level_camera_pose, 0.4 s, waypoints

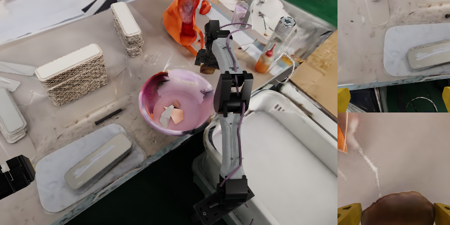R 214 751 692, 10 94 33, 97 -2 -24, 70. L -351 499 109, -23 88 41, 86 -1 50, 94. Camera 811, 3 86 50, 100 -4 0
R554688423510594533597498476070 L412625277477588541586499550094

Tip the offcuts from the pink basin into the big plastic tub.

R552696421505596527598501478029
